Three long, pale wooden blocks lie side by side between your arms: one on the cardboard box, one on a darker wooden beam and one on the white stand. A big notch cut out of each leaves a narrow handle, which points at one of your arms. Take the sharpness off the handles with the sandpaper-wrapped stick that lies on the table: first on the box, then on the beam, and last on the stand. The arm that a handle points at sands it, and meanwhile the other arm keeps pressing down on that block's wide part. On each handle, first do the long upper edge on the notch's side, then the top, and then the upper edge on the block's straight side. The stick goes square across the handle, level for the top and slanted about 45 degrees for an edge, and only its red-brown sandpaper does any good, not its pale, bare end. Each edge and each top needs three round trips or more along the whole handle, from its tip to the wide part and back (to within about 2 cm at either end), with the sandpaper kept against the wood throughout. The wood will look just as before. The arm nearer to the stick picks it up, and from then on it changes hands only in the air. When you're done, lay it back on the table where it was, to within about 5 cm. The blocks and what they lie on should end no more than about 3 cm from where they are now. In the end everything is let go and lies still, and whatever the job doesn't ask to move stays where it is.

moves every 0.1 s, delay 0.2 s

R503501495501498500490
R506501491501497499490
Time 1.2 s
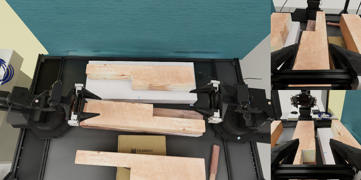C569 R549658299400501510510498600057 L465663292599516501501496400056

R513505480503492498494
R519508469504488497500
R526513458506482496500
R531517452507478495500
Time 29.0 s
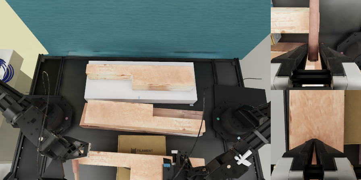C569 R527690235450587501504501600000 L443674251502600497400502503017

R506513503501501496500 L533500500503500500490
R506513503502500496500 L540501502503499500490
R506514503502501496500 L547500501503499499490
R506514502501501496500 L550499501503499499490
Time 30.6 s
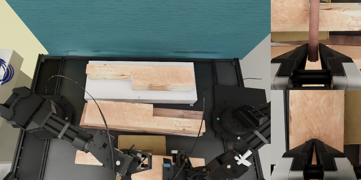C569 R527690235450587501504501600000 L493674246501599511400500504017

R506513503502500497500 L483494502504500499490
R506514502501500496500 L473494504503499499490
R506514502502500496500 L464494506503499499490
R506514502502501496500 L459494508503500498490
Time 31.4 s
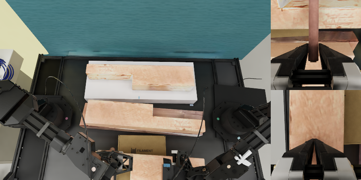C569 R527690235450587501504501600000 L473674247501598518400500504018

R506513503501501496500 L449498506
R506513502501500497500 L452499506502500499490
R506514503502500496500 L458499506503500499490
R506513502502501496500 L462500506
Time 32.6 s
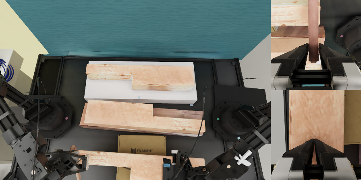C569 R527690235450587501504501600000 L443673248503596527400502505017

R507515503502501496500 L542499503503499499490
R506513502502500497500 L547499503503499499490
R506513502502500497500 L552498502503498499490
R506513502501500496500 L555498502503498499490
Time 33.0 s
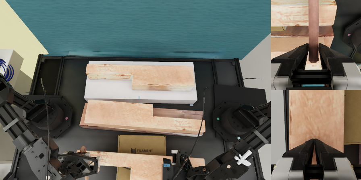C569 R527690235450587501504501600000 L455674248503595530400501506018

R507514503501501496500 L555497503502498499490
R506514503502501496500 L554497503502499499490
R506514503502501496500 L552496502
R506514502501500496500 L549496502503499499490
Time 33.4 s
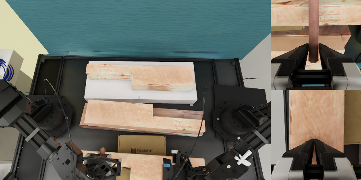C569 R527690235450587501504501600000 L474674247503595532400501505018

R506514502501500497500 L543495503503499499490
R506513503501501497500 L537495503503499499490
R506514503502501496500 L528493503503498498490
R506513502501500496500 L521492502503499498490
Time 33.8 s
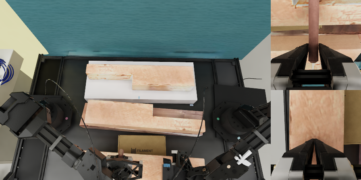C569 R527690235450587501504501600000 L488675246502594534400500506017

R506514502502500496500 L511492502504499498490
R506514503501501497500 L504492504505499498490
R506513503502501497500 L493492503504499499490
R506514503502501496500 L485491503504499498490
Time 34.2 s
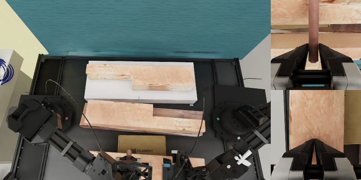C569 R527690235450587501504501600000 L493674245503593538400501505017

R507514502502500496500 L473493505503499499490
R506513502501500496500 L465492506503500498490
R506513503501500497500 L458492508
R506514503501501496500 L454493507
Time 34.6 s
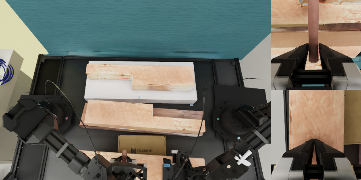C569 R527690235450587501504501600000 L485674246502591542400500505018

R506514503502501496500 L450493508502500498490
R506513503502501496500 L448495506
R506514503502500497500 L447496506
R506513503501500497500 L449497507502500499490
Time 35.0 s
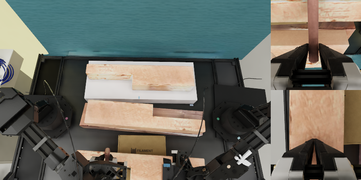C569 R527690235450587501504501600000 L469674247503590544400501505017

R506513502501500496500 L453497507
R506514502502500496500 L456498508
R506513503501501496500 L463499507502500499490
R506513503501500497500 L469499507
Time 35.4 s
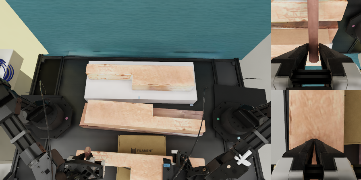C569 R527690235450587501504501600000 L452674248504589545400501505017

R506514502502500496500 L477500506503500500490
R506514504502501496500 L484499506503499500490
R506514503502501496500 L492501507504499499490
R506513503501500497500 L496502508504499499490
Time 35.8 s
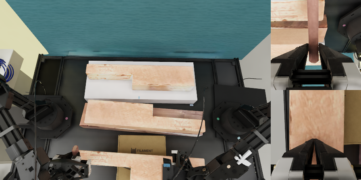C569 R527690235450587501504501600000 L443674249504589546400502506017

R506513503502500497500 L498502507503500500490
R506514503502501496500 L499501506
R506514503502501496500 L500500505
R506514502501500496500 L500500504
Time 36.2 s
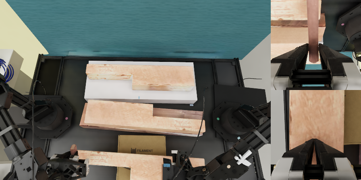C569 R527690235450587501504501600000 L443675249504588547400502505018

R506514503501501496500 L499501505
R506513503501501497500 L499500504
R506514503502501496500 L500500503
R506514503502500496500 L500499502
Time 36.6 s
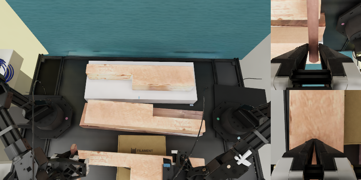C569 R527690235450587501504501600000 L442675250504587548400502505018

R506513503502500497500
R506513503501501497500
R506514503502500496500
R506514503502501496500
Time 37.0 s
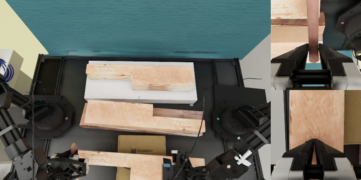C569 R527690235450587501504501600000 L442675250504587549400502505018

R506514503502501496500
R507513502501500496500
R506513503502500497500
R506514502501501496500 L500498503498500500490
R507514503502501496500 L501496506496500500490
R506514503502500496500 L503498507491500500490
R506514502502500497500 L506501506487499501490
R506514502501501496500 L507504506483499501490
R506513502501500496500 L507506506481499501490
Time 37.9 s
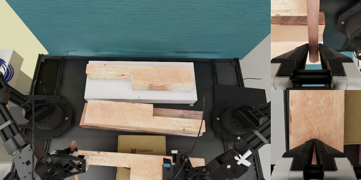C569 R527690235450587501504501600000 L443674253504591542400502506018

R507515503502500496500 L505508506479499501490
R507514502501501496500 L504509507478499501490
R506513502502501496500 L501512507478499501490
R506513503502500496500 L499515507479499501490
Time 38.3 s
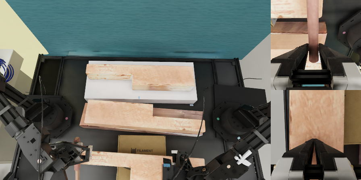C569 R527690235450587501504501600000 L444676256503598521400502505018

R506513503502500497500 L497516505481499501490
R506513503502501497500 L496517503483498501490
R506513503501501496500 L497514501487498501490
R506514502501500496500 L499511499491499500490
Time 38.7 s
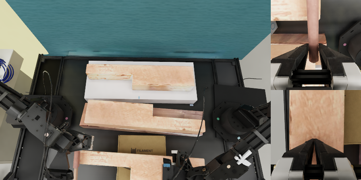C569 R527690235450587501504501600000 L442681260502600499400502505018

R506514503502501496500 L501507498495499500490
R506514503502501496500 L501504497497500501490
R506514503502500496500 L501503497
R506514503502500497500 L501503497
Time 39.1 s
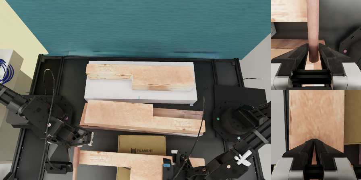C569 R527690235450587501504501600000 L442683260502600492400503504018

R506514502501501496500 L501502496
R506513502501500496500 L502503497
R507514503502501496500 L502502497
R506514503501501496500 L502502498
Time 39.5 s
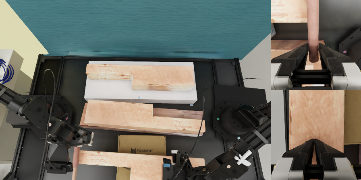C569 R527690235450587501504501600000 L442683260502600491400502504018

R506514503502500496500
R506513503501500497500
R506513503501501497500
R506514503502501496500
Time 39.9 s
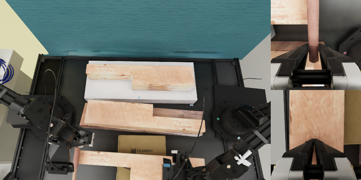C569 R527690235450587501504501600000 L442684260501600491400501504017

R506514503502500496500
R507514503502500496500
R506513503502501497500
R506513503501501497500 L503498500505499499490
R506514502501500496500 L506497500510500499490
R507514503502500496500 L514496499509500499490
R506514503502501496500 L522497499505500499490
R506514503502501496500 L531498499503499499490
R506514502501501496500 L539499499
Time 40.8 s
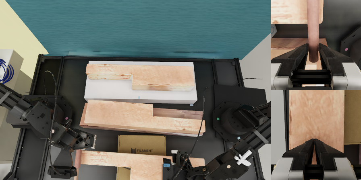C569 R527690235450587501504501600000 L446684259501600499400501504017

R506513502501500497500 L545498499502500499490
R506513503502500497500 L549497499
R507514503502501496500 L552496498502500498490
R507514502502500496500 L553494498
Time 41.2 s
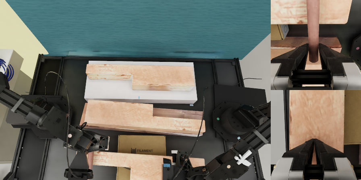C569 R527690235450587501504501600000 L460685259500600502400500504018

R507514502502500496500 L552494498502500499490
R506514502502500496500 L551493498502500498490
R506513503501501496500 L547493499502500498490
R506513503501501496500 L544491498502500498490
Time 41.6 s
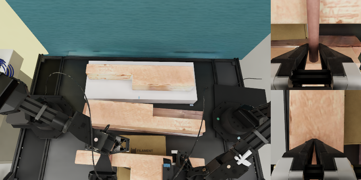C569 R527690235450587501504501600000 L478685258500600504400500503018

R506514502501501496500 L536490499
R506514503502500496500 L530490499502500498490
R506514503502500496500 L522489500503500498490
R506513503501501497500 L515489499504501498490
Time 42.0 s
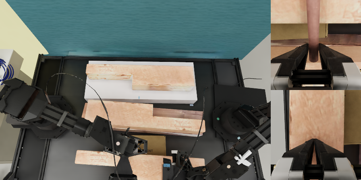C569 R527690235450587501504501600000 L492685257500600507400500503018

R506513502501501496500 L505489500505501498490
R507514503502501496500 L498489500506500497490
R506513503502500496500 L487490501505499497490
R506514503502500496500 L479490501503500497490
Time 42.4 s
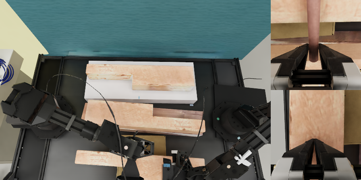C569 R527690235450587501504501600000 L495684257500599512400499505018

R506513503501500497500 L468491503502500497490
R506514503501501496500 L460492501502501497490
R506514503502501496500 L453492500502501497490
R506513503501501496500 L449491500502501497490
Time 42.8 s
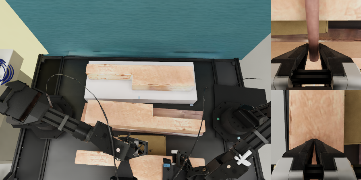C569 R527690235450587501504501600000 L486685258500599516400500503018

R506513503502500497500 L446492501
R506514503502500497500 L445494502501501498490
R506514502502500496500 L446495502501501498490
R507514503502501496500 L447496502502501498490
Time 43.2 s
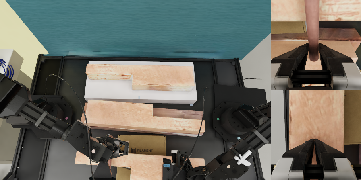C569 R527690235450587501504501600000 L469685259501598519400500503017

R506513503501501496500 L451497503
R507514503502500496500 L454498503502501499490
R506514502502500496500 L462499503
R506514502501501496500 L466499502502501499490
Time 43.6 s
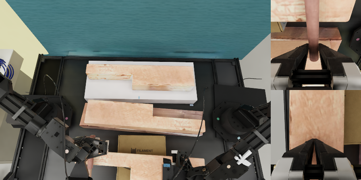C569 R527690235450587501504501600000 L452685259502598521400501503017

R506514502501501497500 L476499502
R506513503501500497500 L482500502503501499490
R507514503502501496500 L490500502504500499490
R506514503502500496500 L494499502504501499490
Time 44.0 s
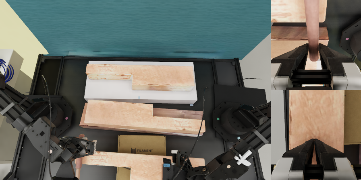C569 R527690235450587501504501600000 L444685260502597523400502503017

R506514503502501496500 L496499502503501500490
R506514502502500496500 L496500501
R506513503501501496500 L497500501
R507513502502500496500 L497500501
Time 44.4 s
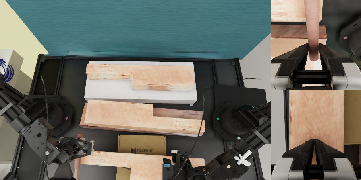C569 R526690235450587501504501600000 L443685260503597525400502504017

R506513503501501497500 L498499501
R506514502502500496500 L498500500
R506514503502500496500
R506514503502500496500
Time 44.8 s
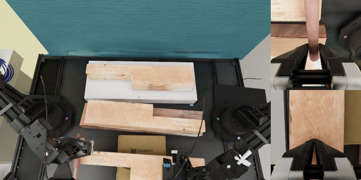C569 R526690235450587501504501600000 L442685260503597526400502504017

R507514503502501496500
R506514503501501496500
R506513502501500496500
R506513503502500497500
R506514503502501496500
R506514503502501496500
R506514502502500496500 L503498500504500500490
R506513503502501496500 L506496500508500499490
R506513503501500497500 L516497499507500499490
R506514503502500496500 L525497498505500499490
R506514503502501496500 L536498498503499499490
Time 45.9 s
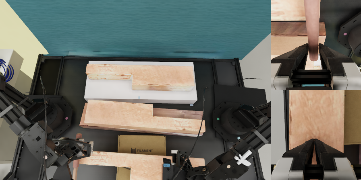C569 R526690235450587501504501600000 L443685260503595533400501505017

R506514503502501496500 L544499499
R506513503501500497500 L552498498501498498490
R506514503502500496500 L556497498
R506514503502501496500 L559496498501499498490
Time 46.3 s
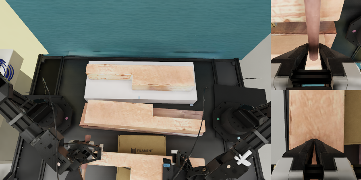C569 R526690235450587501504501600000 L455685259502593536400500505018

R506513503502501496500 L560496499502499498490
R507513503501501496500 L558495499
R506514503502500496500 L557494499
R506513502501500497500 L553494500501499498490
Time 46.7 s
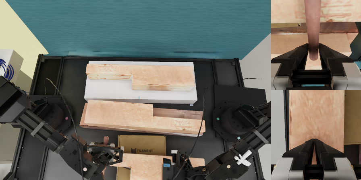C569 R526690235450587501504501600000 L474685257502592538400500506017

R506513503501501497500 L549492501502499498490
R506514503502501496500 L540492501502499498490
R506514503502500496500 L533491501502499497490
R506513503502500496500 L524492502503499497490
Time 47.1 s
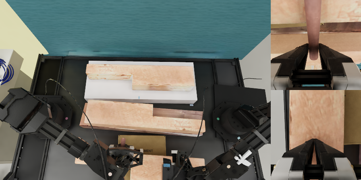C569 R526690235450587501504501600000 L489685256502591541400499506017

R506513503502501497500 L516492503504499497490
R506514503502501496500 L505492504504499497490
R506514502502500496500 L497491503504500497490
R506513502501500496500 L486492503503500498490
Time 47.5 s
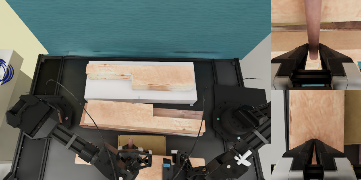C569 R526690235450587501504501600000 L494685257502589545400500505017

R506513502501501497500 L475492503502499498490
R506514503502501496500 L465492503502500498490
R506514503502500496500 L460493503501500497490
R506514502501500496500 L454494504501500497490
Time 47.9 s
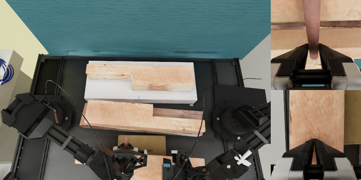C569 R526690235450587501504501600000 L486685258501587550400499504017

R507513503501501496500 L451494504501500497490
R506513503501501496500 L449494504
R506513503501500497500 L448495504500501498490
R506514503502501496500 L451496504500500498490
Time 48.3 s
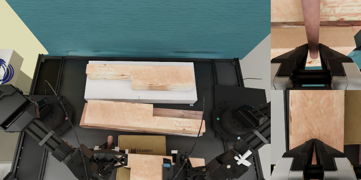C569 R526690235450587501504501600000 L469685258502585552400500505017

R507514503502500496500 L453498504501500498490
R506514503502501496500 L458498504
R506514502502500496500 L462499504501500498490
R506514503502500496500 L470499503502500499490
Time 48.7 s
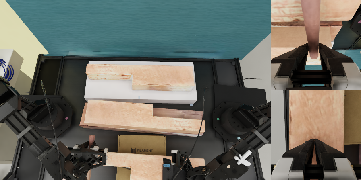C569 R526690235450587501504501600000 L451685259504584554400501505017

R506513503501501497500 L477500502502500499490
R506513503501501497500 L488499501504499499490
R506513502502500496500 L495498501505499499490
R507514503502501496500 L506497501505500499490
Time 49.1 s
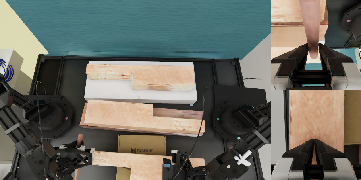C569 R526690235450587501504501600000 L442685260504583556400501506017

R507515502502500496500 L515496500505500499490
R507515503502500496500 L527497498503499499490
R506513503501501496500 L536498498502499499490
R506514503502501496500 L545498499
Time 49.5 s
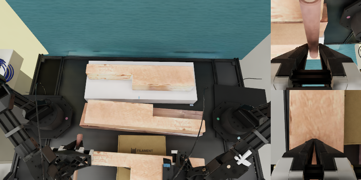C569 R526690235450587501504501600000 L445685259505579561400501507017

R506514502501501496500 L550498499502499498490
R506514503502500496500 L555497499502499498490
R506514503502500497500 L558497498
R506513503501501497500 L559496499501498498490
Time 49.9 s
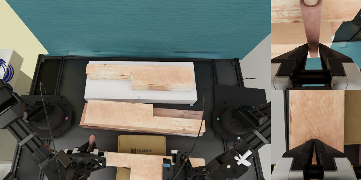C569 R526690235450587501504501600000 L460685258504577563400500507017

R506513503501501496500 L559495500501498498490
R507514503502500496500 L556494501502498498490
R507514502502500496500 L553494501502499497490
R506514503502501496500 L546493501502499497490
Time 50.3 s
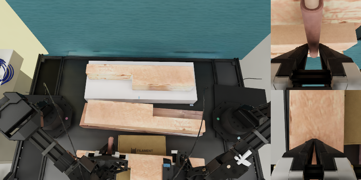C569 R526690235450587501504501600000 L478686257504576565400499506017

R507515503502501496500 L541492501
R506513502502500497500 L532492502502499498490
R506513503501501496500 L525491504503499497490
R506513502501500496500 L514492504504499497490
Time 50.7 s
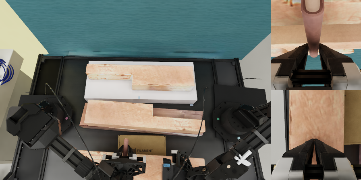C569 R526690235450587501504501600000 L491686256504574567400500506017

R506513503502500496500 L507493505505499497490
R506514503502501496500 L496491504504499498490
R506514503502501496500 L487489504503499498490
R506514503501501496500 L475492505503499498490
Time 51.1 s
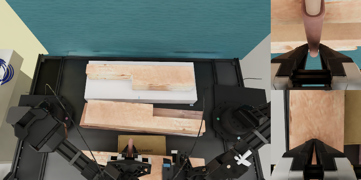C569 R526690235450587501504501600000 L493685257504570571400500506017

R507514503501501496500 L466492504502500497490
R506513503501500497500 L459492503501501497490
R506514503502500496500 L454493504
R506514503502501496500 L450493505500500498490
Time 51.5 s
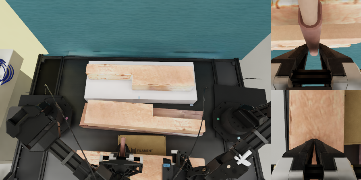C569 R526690235450587501504501600000 L482686258503567575400499506017

R506514503502501496500 L449493504500500497490
R506514503502500497500 L448494504501500498490
R506513502502500497500 L449495504
R506513503501501496500 L453496505501500498490
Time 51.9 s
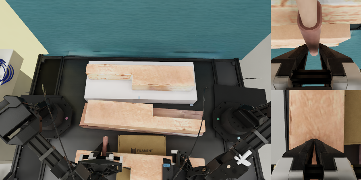C569 R526690235450587501504501600000 L464686258504565576400500506017

R507514502501501496500 L456497505
R506513503502501496500 L463497504501500499490
R506513503502500496500 L468497503501499499490
R506513502501500497500 L478498503502499499490
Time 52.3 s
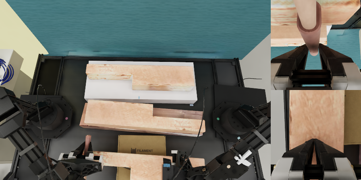C569 R526690235450587501503501600000 L448686259505563577400501507017

R506513502501500497500 L485499503
R506514503502501496500 L493500502502500499490
R506514503502500496500 L497500502503500499490
R507515503502500496500
